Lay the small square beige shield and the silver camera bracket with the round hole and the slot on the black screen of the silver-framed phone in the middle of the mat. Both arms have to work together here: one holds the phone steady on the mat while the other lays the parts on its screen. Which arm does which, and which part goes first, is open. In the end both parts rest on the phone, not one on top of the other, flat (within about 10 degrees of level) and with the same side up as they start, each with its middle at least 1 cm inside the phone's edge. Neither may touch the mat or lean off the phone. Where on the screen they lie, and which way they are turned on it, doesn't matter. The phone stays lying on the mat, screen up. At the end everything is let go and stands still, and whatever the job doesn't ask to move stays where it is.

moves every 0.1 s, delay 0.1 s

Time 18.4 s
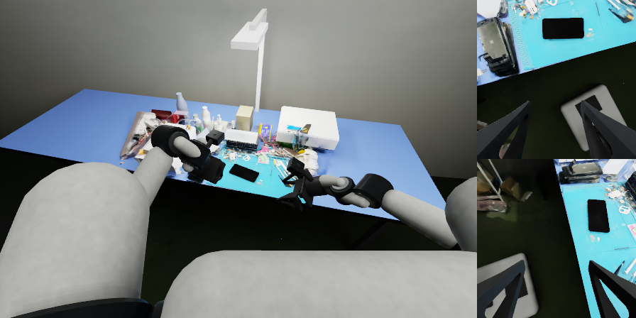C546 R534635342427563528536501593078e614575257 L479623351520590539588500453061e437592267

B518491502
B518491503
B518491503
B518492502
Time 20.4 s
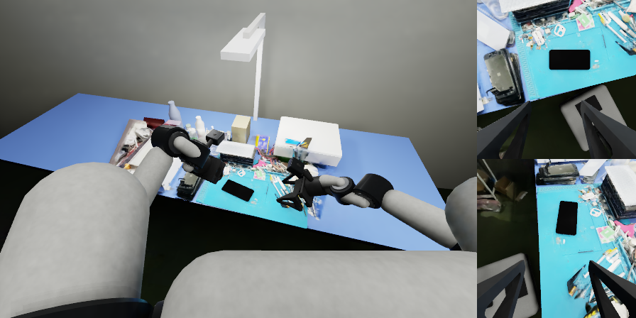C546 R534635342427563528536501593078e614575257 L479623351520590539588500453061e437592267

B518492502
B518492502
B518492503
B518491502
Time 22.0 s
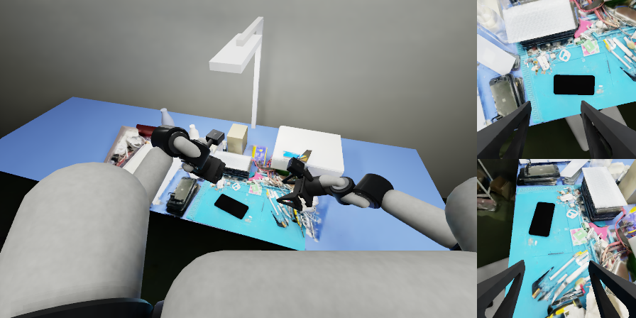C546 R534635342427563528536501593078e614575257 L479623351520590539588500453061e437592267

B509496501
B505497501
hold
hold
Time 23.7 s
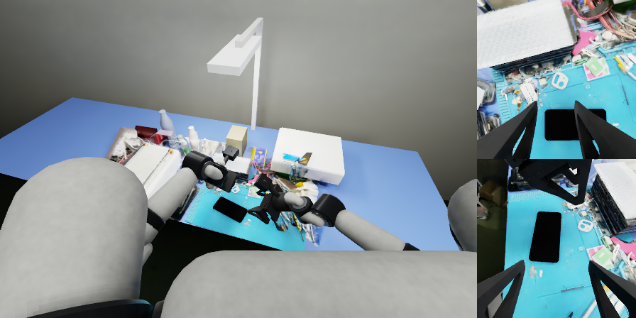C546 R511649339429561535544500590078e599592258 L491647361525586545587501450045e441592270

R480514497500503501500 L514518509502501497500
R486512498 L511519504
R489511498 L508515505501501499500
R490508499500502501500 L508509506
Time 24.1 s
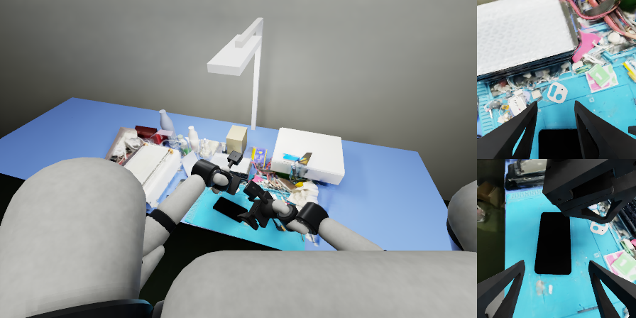C546 R503656338430561536547501588078e592598257 L495657364527584547586501450045e446595271

R493505499 L507504505
R495505498 L505504504
R497506499 L504503504
R497506499 L503504503
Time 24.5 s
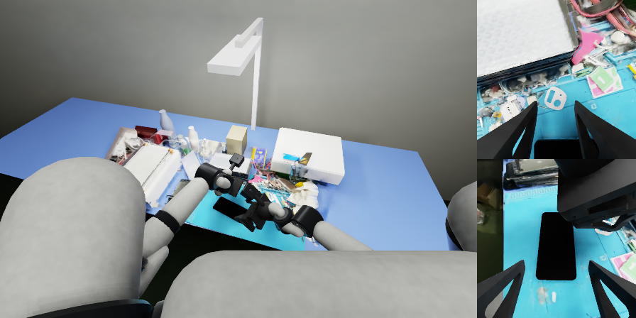C546 R502658338430561538548501588078e590599257 L496659365527584548586501449045e447595272

R496506499 L504504502e505503498
R496506498 L504504502e506503498
R497505498 L504504502
R497503498 L501503501
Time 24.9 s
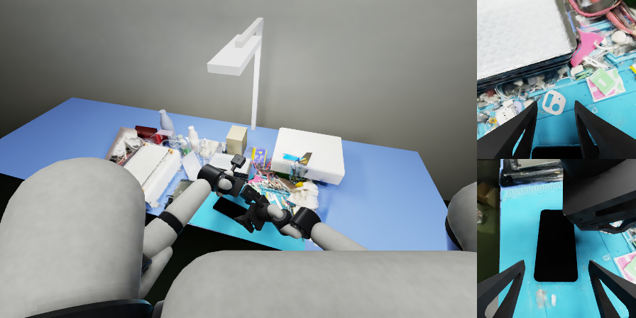C546 R501660338430561538548501588078e588600257 L497661366527583548586501448045e449596272

R498501498
R498499498 L501497502
R498499498 L500498502
R498500498 L500498502
R498500498 L500498502
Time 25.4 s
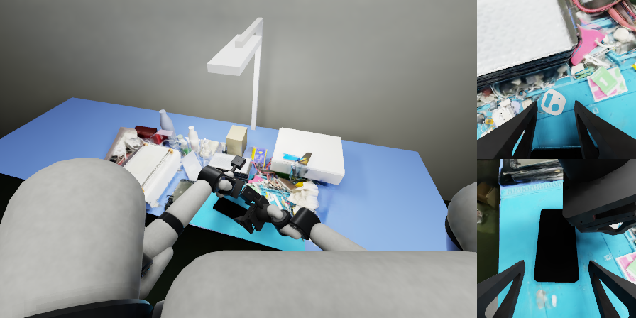C546 R501661338430561538548501588078e588600257 L497662366528583548586501449045e449596272

R498499499 L500498501
hold
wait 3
R501502500 L500502500
R502504500 L499505500
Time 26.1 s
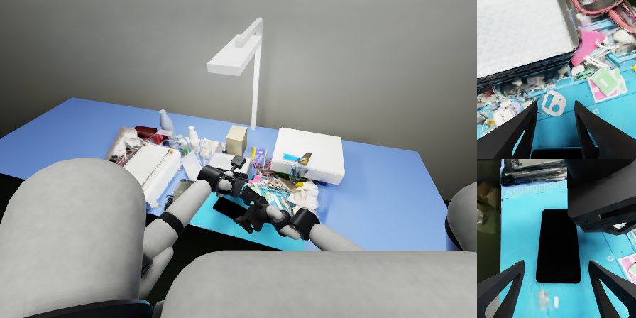C546 R501661338430561538548501588078e588600257 L497662366528583548586501449045e449596272

R503506500 L498507500
R503507501 L498507499
R502504501 L500504500
R501503501
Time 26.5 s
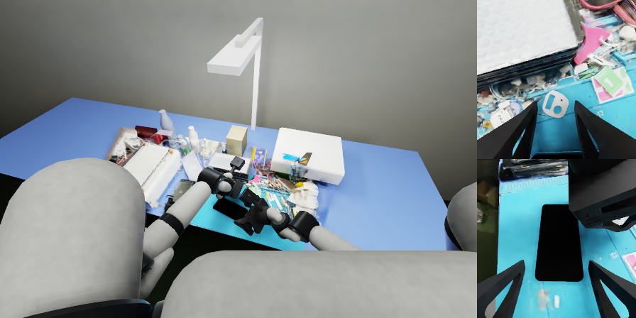C546 R501663337430561538548501588078e587600257 L497664367528583548586501449045e450597272

R501503502 L500501500
R502502502 L500502499
R502500502 L500503499
R502498502 L500503499
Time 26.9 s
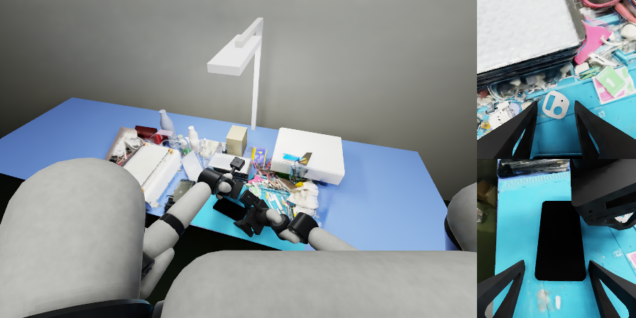C546 R501665337430561537548501588078e587601257 L497665367528583548586501449045e450597272

R502498502 L501503499
R502498502 L501502499
R502499502
R501499502
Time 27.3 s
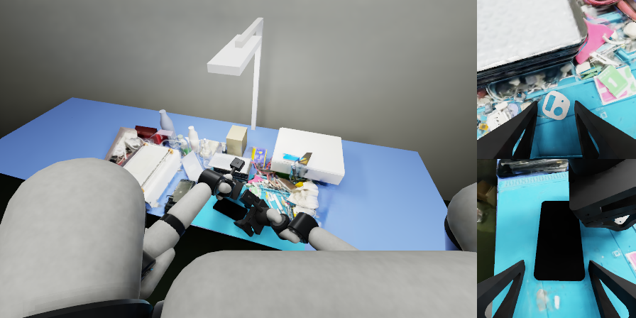C546 R501665337430561538548501588078e587601257 L497666367528583548586501449045e450597272

hold
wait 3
R500499500500501499495 L501499500501500499495
R500498500500501499495 L500499500501500499495
R500498500500500500492 L499500499500500500492
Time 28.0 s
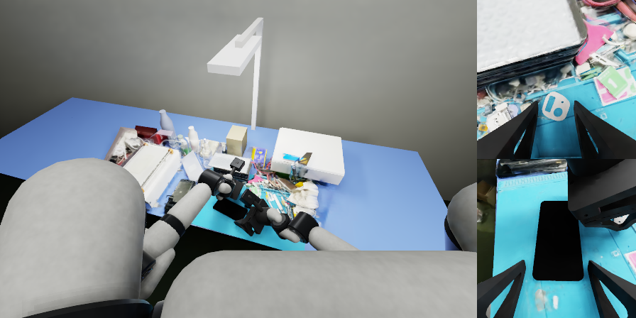C546 R501665337430561537548501588075e587601257 L497666367528583549586501449042e450597272

R500499500500500500492 L499499500500500500492
R500499500500500500492 L499498501500500500492
R500499499500500500492 L499498501500500500492
R500499499500500500492 L500499500500500500492
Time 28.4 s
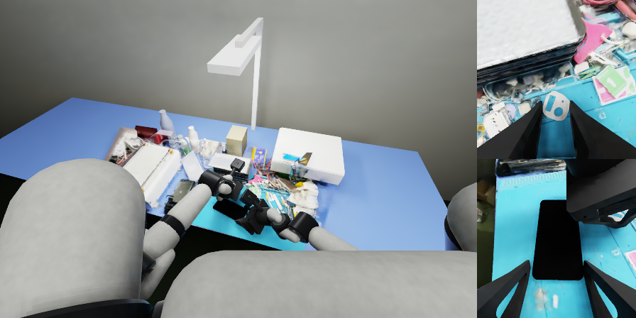C546 R501665337430561537548501588063e587601257 L497666367529583549586500449033e450597272

R500499500500500500492 L500499500500500500495
R500499500500500500495 L500499500500500500495
R500499500500500500495 L500499500500500500506
R500499500500500500506
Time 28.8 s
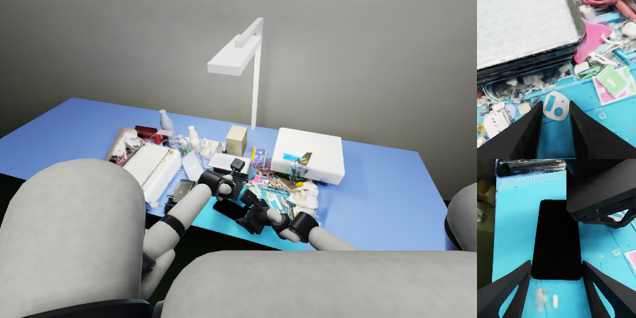C546 R501665337430561537548501588062e587601257 L497666367529583548586500449033e450597272

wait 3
L500493500
L500487500
L496484500
L493485500
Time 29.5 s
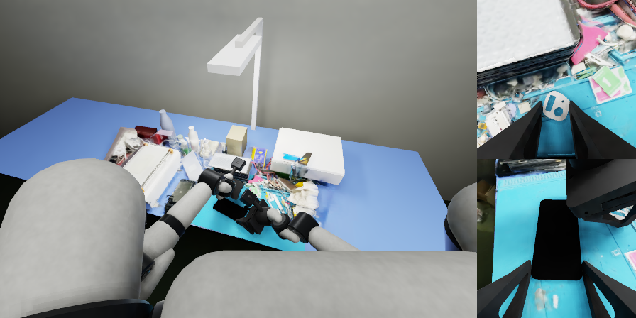C546 R501665337430561537548501588062e587601257 L498664366529583548585500448033e449597272

L486486494500500501500
L484487489500501501500
L482491481500502501500
L481498472
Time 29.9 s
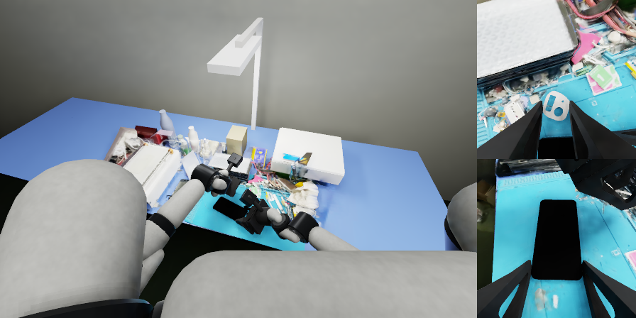C546 R501665337430561537548501588062e587601257 L493657363530582549584501446033e443595268

L484505467499502501500
L487508470
L491506478499501500500
L495505484
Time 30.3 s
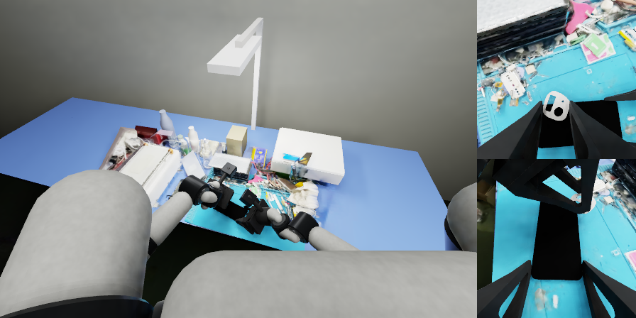C546 R501665337430561537548501588062e587601257 L489659353531583546583500444033e437594261

L498504488501501500500
L500505489
L499506489
L499503493
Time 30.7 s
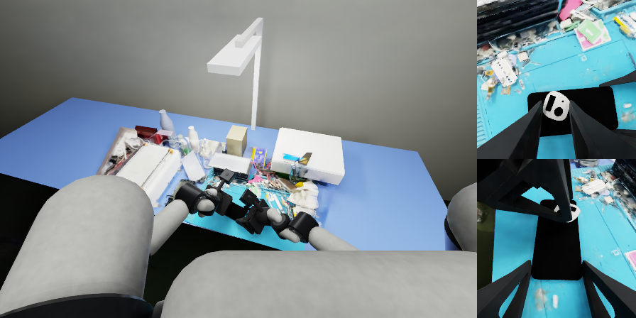C546 R501665337430561537548501588062e587601257 L489661348532583546582500443033e435594257

L501502495
L503503496
L504504495
L505505494
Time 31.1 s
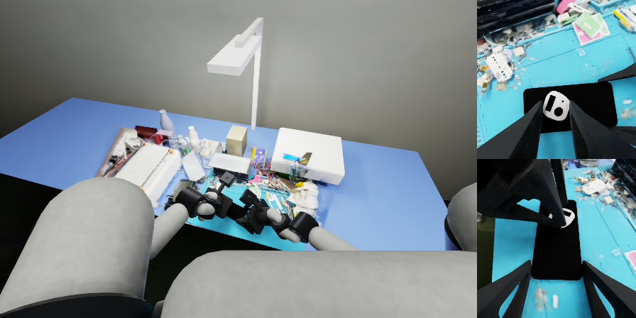C546 R501665337430561537548501588062e587601257 L489662346532583546582500443032e435594256

L503505495
L503503497
L502501499
hold
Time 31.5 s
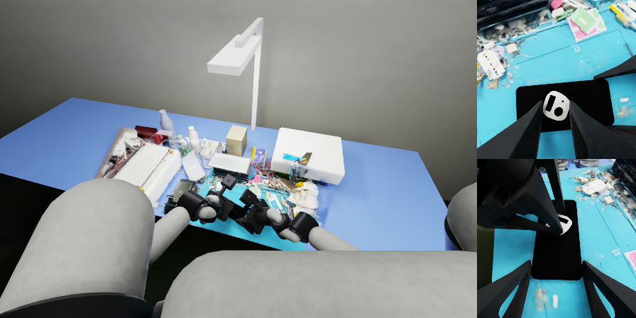C546 R501665337430561537548501588062e587601257 L490663345532583546582500443032e435595255

hold
hold
hold
hold
hold
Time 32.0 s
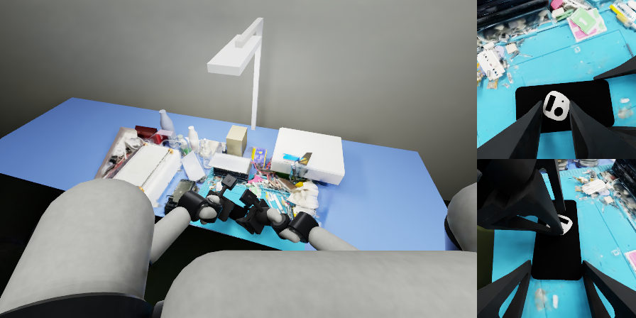C546 R501665337430561537548501588062e587601257 L490664345532583547582501443032e435595255

hold
L500499499500500500514
L500499499500500500509
L500499500500500500505
hold
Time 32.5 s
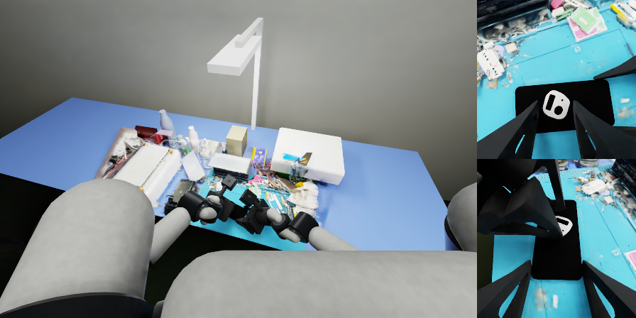C546 R501665337430561537548501588062e587601257 L490664345532583547582501443042e436595255

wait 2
L498494502
L497489505
L494486512499500500495
L491484519500500500495
L488483530501500500492
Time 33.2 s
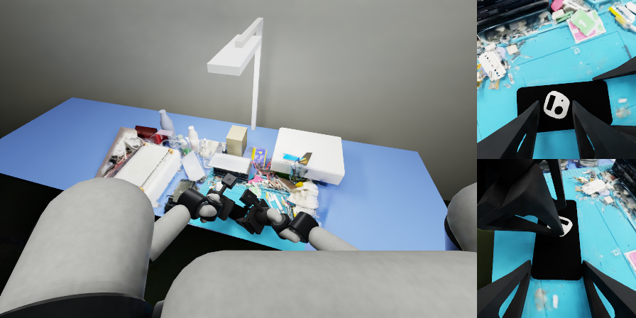C546 R501665337430561537548501588062e587601257 L490661347532583546582501443039e436594256

L489487532500500500492
L491492535499494500492
L494492537500489499492
L498494525500491499494
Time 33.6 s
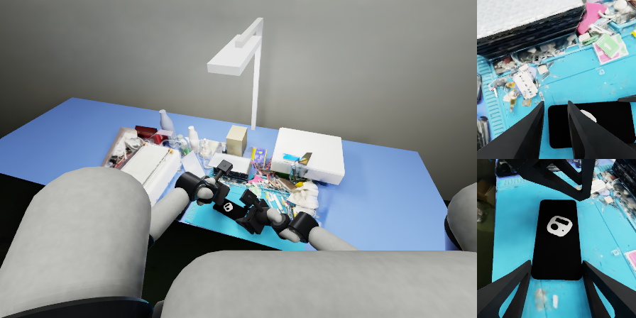C546 R501665337430561537548501588062e587601257 L485658359529583548584501446027e438593264

L501498519500490499500
L499502519500487500500
L501502518500488499500
L504502513500490499500
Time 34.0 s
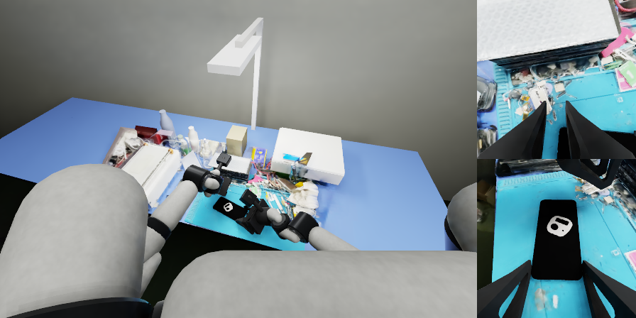C546 R501665337430561537548501588062e587601257 L486659368521583552592501461023e447598268

L503504509499490499500
L504505506499490499500e529513498
L502504503499493500500e524511495
L505505498499495499500
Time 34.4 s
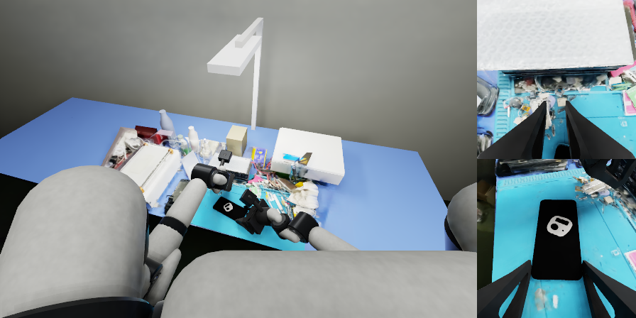C546 R501665337430561537548501588062e587601257 L486660371514582555596502472023e455601269

L506504498499496498500
L502505499500494500500
L501506498499494500500e523508493
L501504498499496499500e521508493
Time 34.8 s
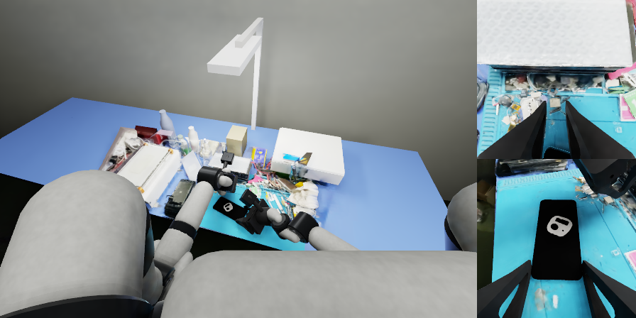C546 R501665337430561537548501588062e587601257 L488662371511582555597502478023e460603268

L503503497
L502498500
L499498501
L498498501
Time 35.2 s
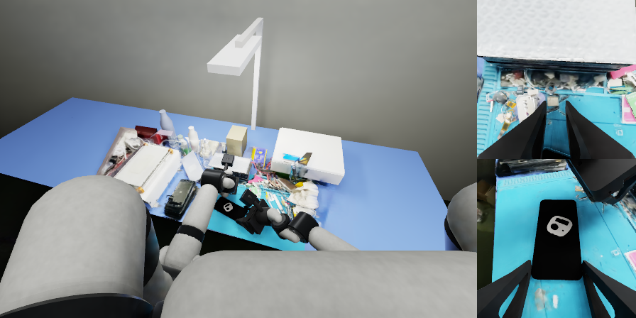C546 R501665337430561537548501588062e587601257 L489664370510583555598501480023e465605266

L498498501
L498498500
L500498500
hold
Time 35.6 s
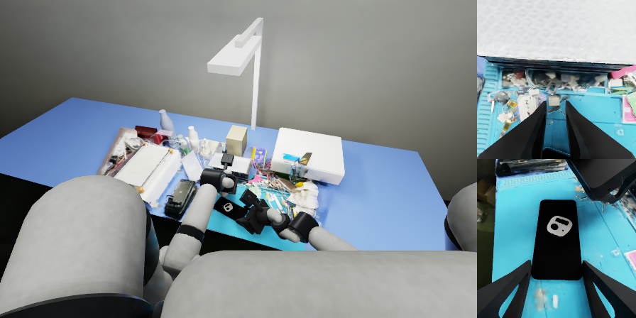C546 R501665337430561537548501588062e587601257 L489663370511583555598500480023e465605266

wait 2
L499500500
L499501501
L499502501
L500502502e508501498
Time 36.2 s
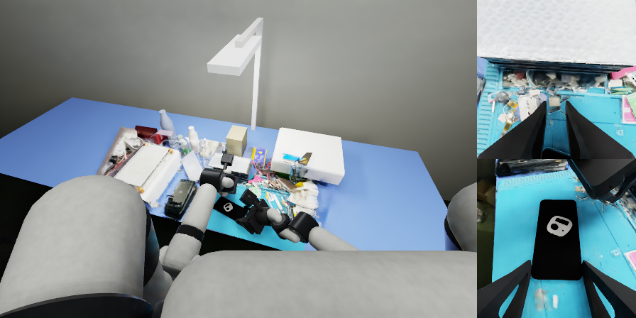C546 R501665337430561537548501588062e587601257 L489663370511583555598500480023e465605266

L500502501e510502497
L502502500
L502504497
hold
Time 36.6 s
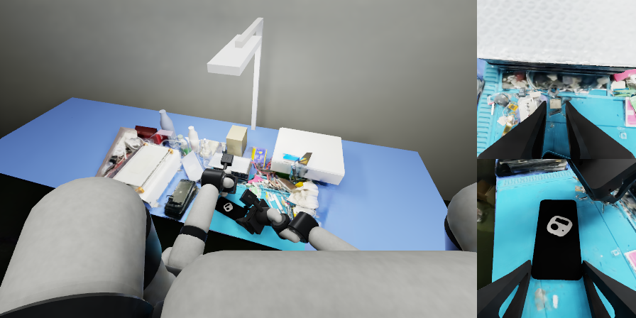C546 R501665337430561537548501588062e587601257 L488664371511583555598500480023e468606266

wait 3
L500501500
L500502500
hold
L500501500
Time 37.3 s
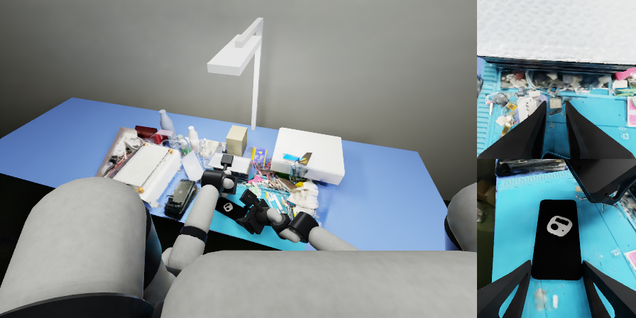C546 R501665337430561537548501588062e587601257 L488665370511583555598500480023e468606266

Le507501497
L500502500e508501497
L503502499
L503501500
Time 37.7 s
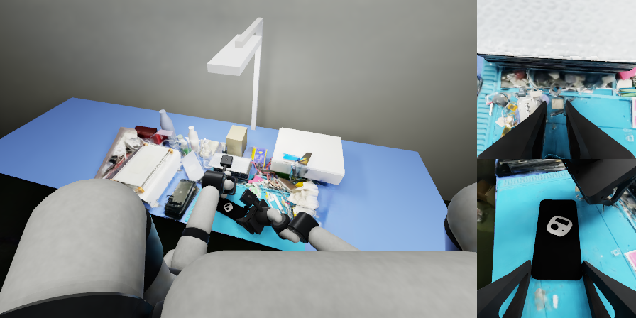C546 R501665337430561537548501588062e587601257 L488666370511583555598500480023e469607265

hold
hold
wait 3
L500499500501500501495
L500499500501500501495
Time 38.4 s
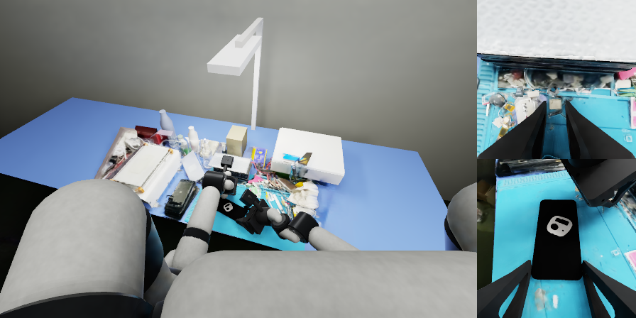C546 R501665337430561537548501588062e587601257 L488666370511583555598500480022e470607265

L500499499500500500495
L500499499500500500495
L501499499500500500495
L500499499500500500495
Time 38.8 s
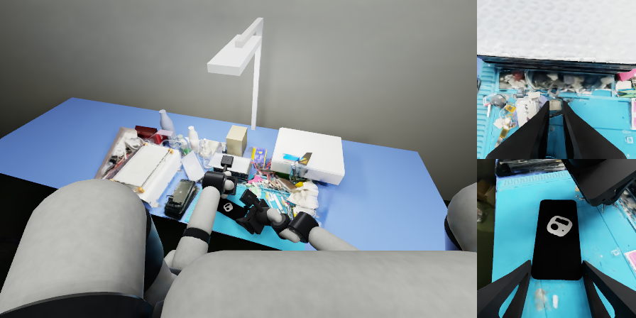C546 R501665337430561537548501588062e587601257 L488666371511582556598501480015e470607265

L500499499500500500495
L500499499500500500495
L500500499499500500495
L500500499499500500508
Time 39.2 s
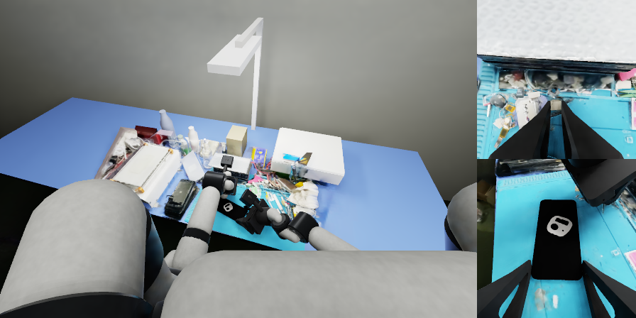C546 R501665337430561537548501588062e587601257 L488666371511583556598501480013e470607265

hold
hold
hold
hold
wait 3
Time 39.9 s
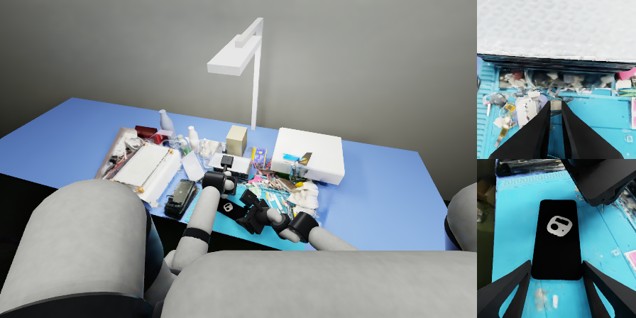C546 R501665337430561537548501588062e587601257 L488666370511583555598501480013e470607265

hold
L500493499
L500487498
L500484497
L500485496
L498488487
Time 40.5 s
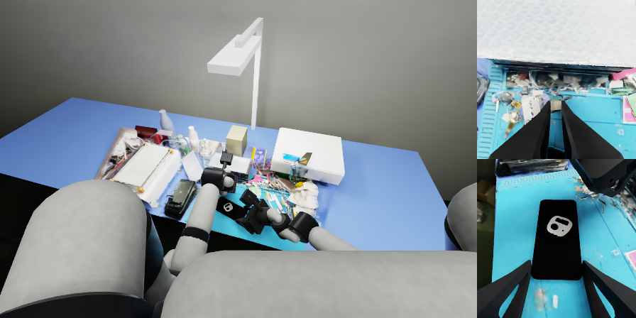C546 R501665337430561537548501588062e587601257 L488662370510583555598500481013e469607264

L496488481501502500500
L492493472500503500500
L490498464499503500500
L492504464499503500500
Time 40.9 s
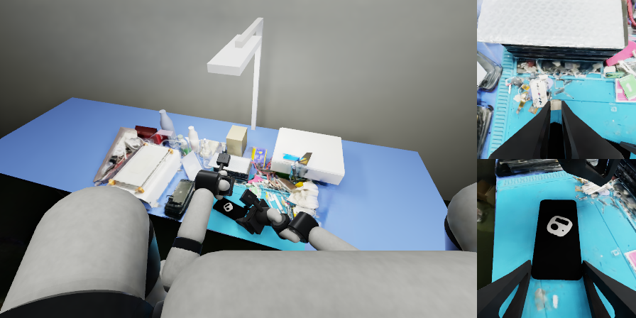C546 R501665337430561537548501588062e587601257 L485657362511582556598501479013e465608257

L493506469
L493506476500502499500
L496502487
L497503491
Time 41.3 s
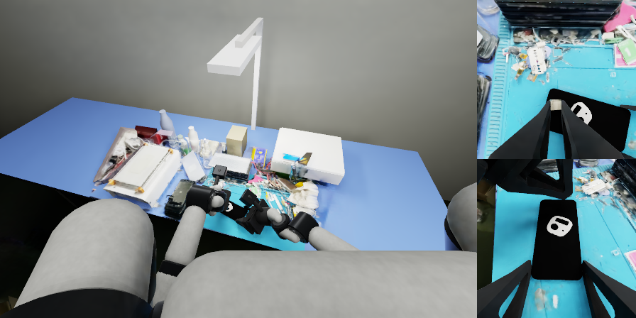C546 R501665337430561537548501588062e587601257 L482659351512583554597501476013e461609247

L498503492501501499500
L497504491
L497504492500501500500
L499501495
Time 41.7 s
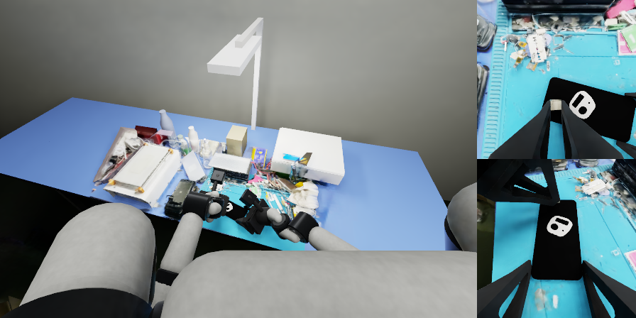C546 R501665337430561537548501588062e587601257 L481662347513583554597501475013e459609243

L499502497
L500504498
L499506498
L499504498
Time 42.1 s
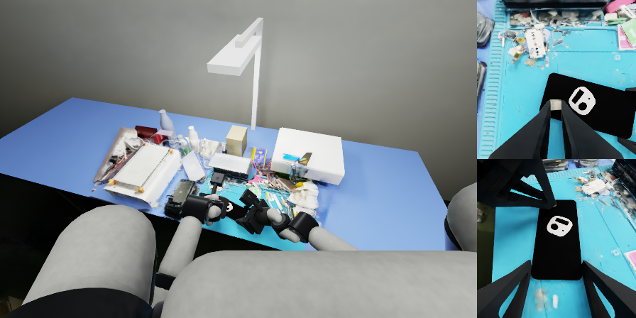C546 R501665337430561537548501588062e587601257 L481662346513583554597501475013e459609242

L498503498
L498501499
hold
hold
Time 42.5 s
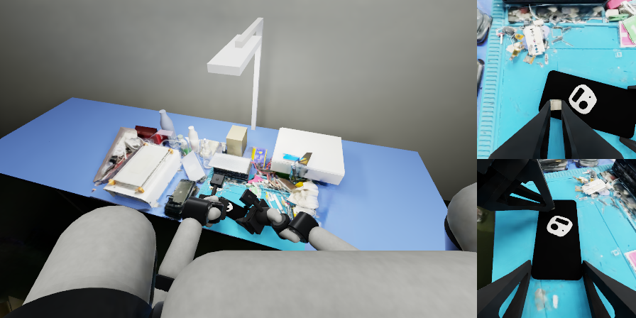C546 R501665337430561537548501588062e587601257 L481664346513583554597501475013e459609241

hold
L499500501501501499514
L499500500500501500509
hold
hold
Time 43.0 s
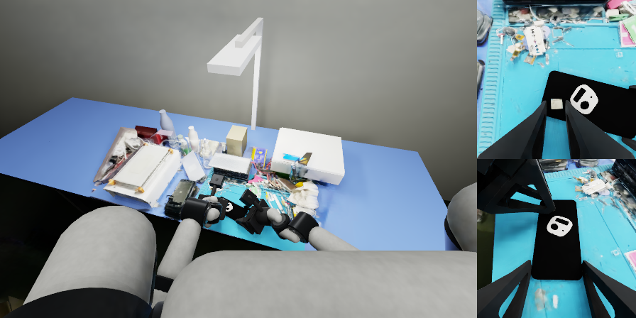C546 R501665337430561537548501588062e587601257 L481664346514582555597501474023e458609241

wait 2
L500493500
L500488500
R500499500500500500516 L500482501
R501499500500501500516 L499479502
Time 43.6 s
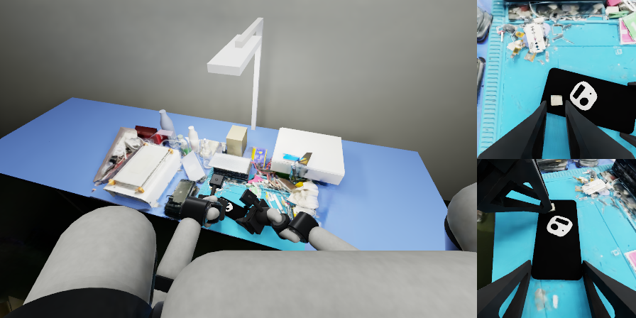C546 R501665337430561537548501588064e587601257 L481662345514583553596501474023e458609241

R500499500500500500512 L496479501
L494478502
R501490499 L493478503
R503482499 L492479503
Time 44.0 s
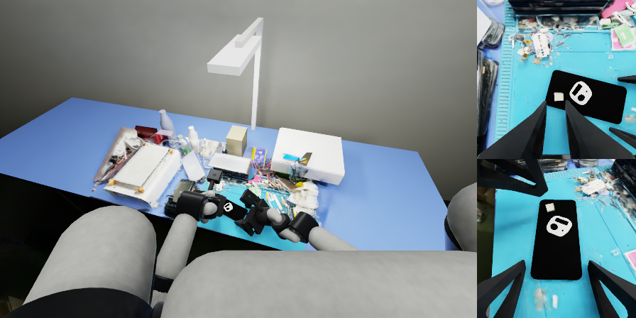C546 R501665337430561538548501587076e587600257 L479655345513584553597501474023e457609241

R508476496 L493480502
R513476493 L494480502
R515480492 L495483502
R514486493 L496486503
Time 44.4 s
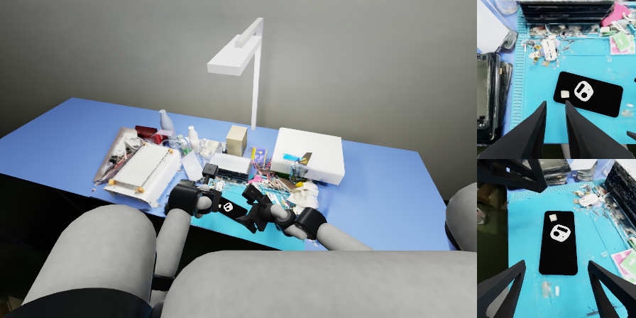C546 R503655335430560537548501588076e592598255 L476649345513584553597501474023e455608241

R514490496 L498489502e490495503
R510491495 L499490502e490495503
R506495497 L496492503
R505496498 L496492502
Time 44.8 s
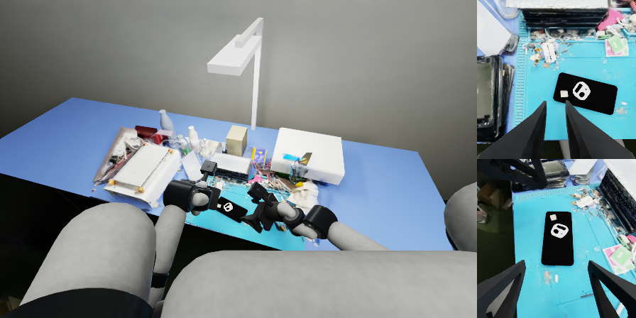C546 R507651334430561537548501588076e597595254 L476647345515583553596500473023e452607242

R506496498 L497492501
R506494498 L497492502
R506494498 L498493502
R506494498 L498492502
